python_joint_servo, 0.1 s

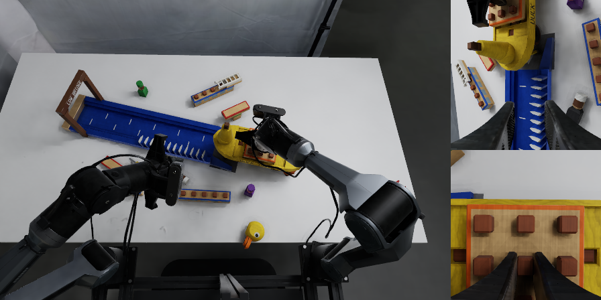R joints 54 100 -66 -20 52 61, 322 -130 111, 32 -8 -94, -23 -97 0, 13. L joints -44 60 -54 -5 49 70, 204 101 242, 45 -47 -76, -79 19 -58, 25. Camera -6 2 851, 38 -2 -92, -1 -100 2
right.servo_j([0.939, 1.751, -1.148, -0.349, 0.902, 1.064])
right.gripper.move(0.013)
left.servo_j([-0.776, 1.044, -0.950, -0.082, 0.862, 1.226])
left.gripper.move(0.025)

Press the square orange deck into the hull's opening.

right.servo_j([0.936, 1.759, -1.142, -0.351, 0.887, 1.067])
right.gripper.move(0.000)
left.gripper.move(0.024)
